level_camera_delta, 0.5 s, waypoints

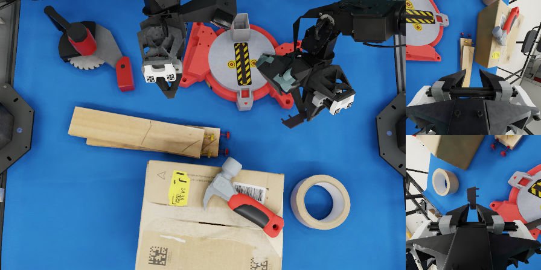R 216 696 212, 2 88 -48, -50 43 75, 17. L -50 594 231, 12 85 -51, -2 -51 -86, 36. Camera 784, 1 97 23, 100 -1 0

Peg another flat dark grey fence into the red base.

R471459509461538492483 L554468480550519483501
